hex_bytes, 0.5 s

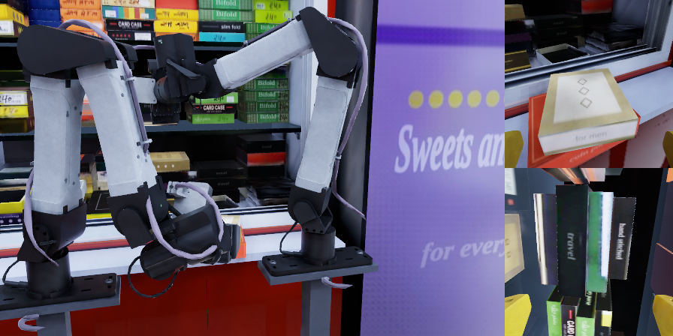R -217 29 1001, -40 9 91, -5 -100 8, 83. L -89 272 751, 24 10 97, 97 2 -24, 94. Camera 354, 0 20 98, 100 0 0

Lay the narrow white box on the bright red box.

done
